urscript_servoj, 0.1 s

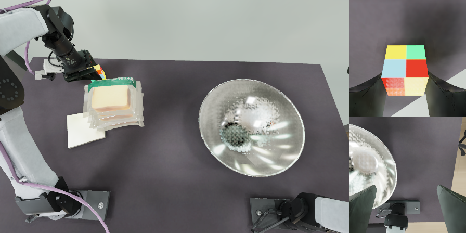R joints -12 86 110 -87 -4 -10, 275 -361 306, 44 -2 -90, -2 -100 1, 87. L joints 7 131 105 -64 1 -108, 449 332 32, 0 -1 -100, 91 42 0, 48. Camera 55 0 561, 39 4 -92, 4 -100 -2
servoj([-0.2092, 1.5028, 1.9137, -1.5264, -0.0761, -0.1703]) # right
rq_move(0) # right
servoj([0.1307, 2.2777, 1.8306, -1.1254, 0.0124, -1.8801]) # left
rq_move(113) # left

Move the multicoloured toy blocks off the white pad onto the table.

servoj([0.1329, 2.2699, 1.8203, -1.1137, 0.0128, -1.8785]) # left
rq_move(222) # left
